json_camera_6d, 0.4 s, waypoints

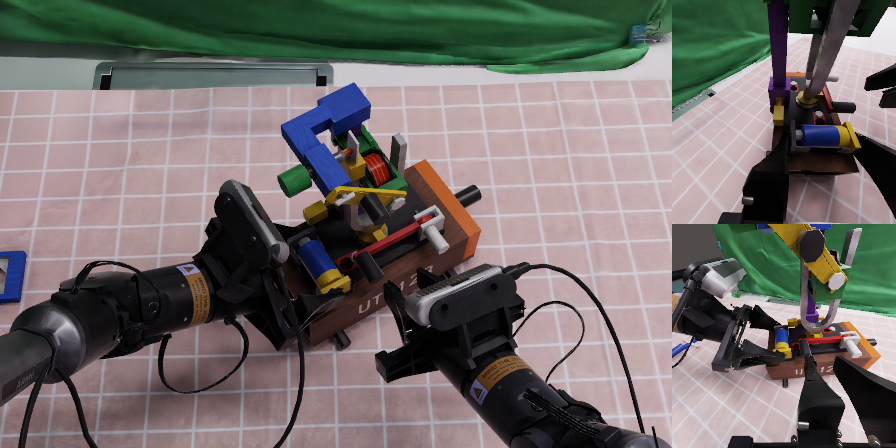R 68 61 817, -47 -50 73, 88 -36 32, 30. L -27 42 861, 74 -14 66, 52 74 -42, 71. Camera 861, 0 -49 -87
{"right": {"position": [0.068, 0.061, 0.817], "rotation": [-0.101, -0.790, -0.604, 0.877, -0.358, 0.321], "gripper": 0.030}, "left": {"position": [-0.027, 0.042, 0.861], "rotation": [0.433, -0.652, -0.622, 0.519, 0.745, -0.419], "gripper": 0.071}}

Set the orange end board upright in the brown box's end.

{"right": {"position": [0.059, 0.069, 0.820], "rotation": [-0.132, -0.767, -0.628, 0.856, -0.407, 0.318], "gripper": 0.031}, "left": {"position": [-0.026, 0.042, 0.861], "rotation": [0.433, -0.652, -0.623, 0.519, 0.745, -0.419], "gripper": 0.064}}
